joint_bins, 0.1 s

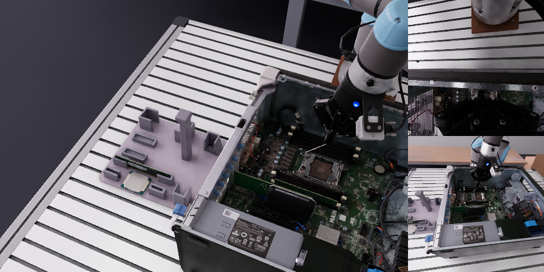R joints 64 -114 149 -130 -99 -26, 284 -37 94, 0 -17 -99, 0 99 -17, 0. Camera 950 -21 828, -58 -27 -77, -41 91 0

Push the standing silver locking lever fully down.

129 129 129 126 128 129 0
